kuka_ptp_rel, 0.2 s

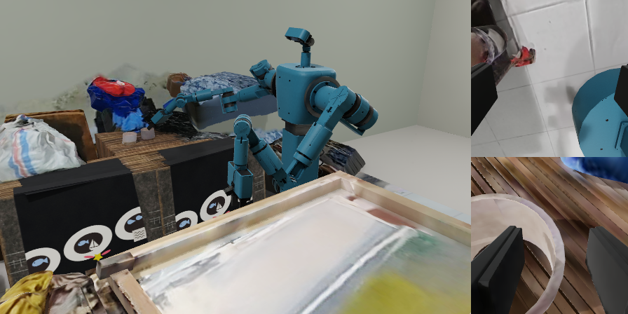R joints 142 -33 37 43 61 -33 -151, 573 -966 646, 63 -35 -69, -59 -80 -14, 36. L joints -125 -89 105 -111 -15 142 -24, 472 417 709, 4 -2 -100, -1 -100 2, 72. Camera 940 1679 1394, -32 -88 -34, -94 34 0

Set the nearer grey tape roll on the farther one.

R: PTP_REL {A1 0.00, A2 -0.23, A3 -0.04, A4 -0.38, A5 0.10, A6 0.23, A7 -0.19}
R: GRIP(36.4)
